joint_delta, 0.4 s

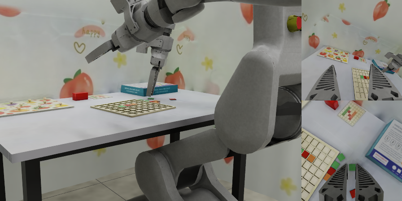R joints 16 -18 -130 -64 109 -50 8, 611 -101 29, 16 15 -98, 66 -75 -1, 28. L joints 156 4 -13 -168 -37 25 9, 369 240 207, 94 -4 -34, 8 -94 34, 119. Camera -440 707 230, 78 -60 -18, -61 -79 1

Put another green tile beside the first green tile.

R495503498505496506501501
